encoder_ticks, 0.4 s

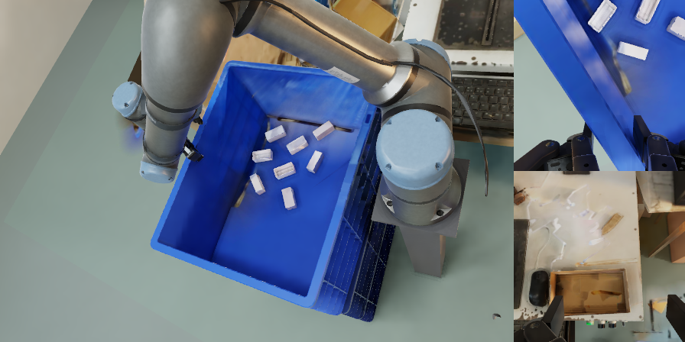R joints -72 -54 -113 -76 82 15, 377 -303 417, 46 1 -89, 2 -100 0, 87. L joints 10 -127 -104 -38 90 133, 20 869 -56, 0 1 -100, -54 -84 -1, 37. Camera -282 156 864, 26 46 -85, 30 -87 -38
1233,1431,767,1179,2982,2216,87,2165,601,863,1612,3068,3556,37

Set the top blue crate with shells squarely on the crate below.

1233,1431,767,1179,2982,2216,87,2165,599,864,1610,3068,3554,0
